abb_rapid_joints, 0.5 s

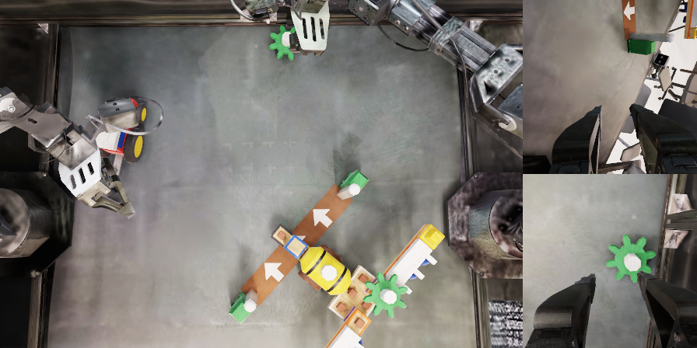R joints -45 31 -21 11 71 -50, 347 -62 102, -4 23 -97, 100 7 -3, 41. L joints 41 -24 43 -45 74 12, 29 209 187, -51 -47 -72, -55 -47 69, 29. Camera -6 -8 861, 12 1 -99, 0 -100 -1
T_ROB_R: MoveAbsJ [-44.8,31.3,-21.0,11.1,71.4,-50.3], vmax, fine, tool0;
T_ROB_R: g_MoveTo 40.9;
T_ROB_L: MoveAbsJ [41.1,-24.3,42.6,-45.0,74.0,12.3], vmax, fine, tool0;
T_ROB_L: g_MoveTo 28.7;

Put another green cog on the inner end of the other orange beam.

T_ROB_R: MoveAbsJ [-46.3,32.7,-22.6,12.0,70.3,-52.6], vmax, fine, tool0;
T_ROB_R: g_MoveTo 41.8;
T_ROB_L: MoveAbsJ [40.7,-23.5,43.1,-45.0,74.0,11.9], vmax, fine, tool0;
T_ROB_L: g_MoveTo 29.6;
